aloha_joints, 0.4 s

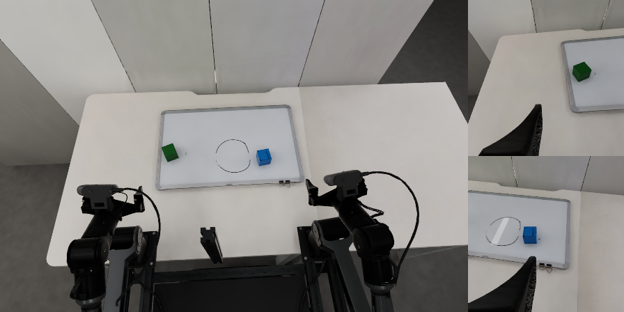R joints 4 1 -27 1 61 -3, 118 -280 295, 82 14 -55, 17 -99 0, 100. L joints 1 1 -25 0 61 2, 115 294 283, 83 2 -56, -1 -100 -5, 100. Camera -158 -10 998, 46 -2 -89, -4 -100 0
[0.022, 0.018, -0.438, -0.008, 1.071, 0.043, 1.00, 0.071, 0.014, -0.470, 0.017, 1.068, -0.060, 1.00]

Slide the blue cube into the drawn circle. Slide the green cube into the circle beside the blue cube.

[0.008, 0.212, -0.496, -0.026, 1.033, 0.012, 0.44, 0.065, 0.209, -0.533, 0.046, 1.045, -0.082, 0.44]
